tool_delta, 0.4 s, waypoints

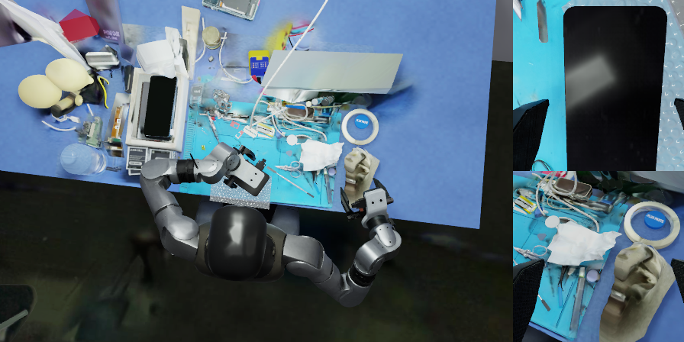R 259 1224 7, -25 57 78, 96 6 27, 82. L -32 1368 44, 28 94 -21, -56 -2 -83, 82. Camera 1409, 0 100 4, 100 0 0

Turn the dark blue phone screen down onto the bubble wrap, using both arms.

R500500500 L494500524496500499500
